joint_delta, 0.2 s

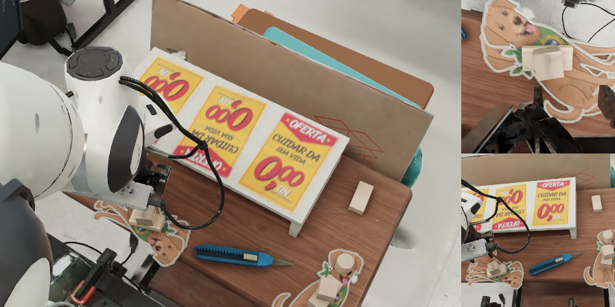R joints -14 13 29 -142 -16 152 10, 453 147 88, -1 -1 -100, -31 95 0, 55. Camera 173 -236 962, 43 28 -86, 55 -83 0

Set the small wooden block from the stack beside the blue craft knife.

R475462513461532513455501
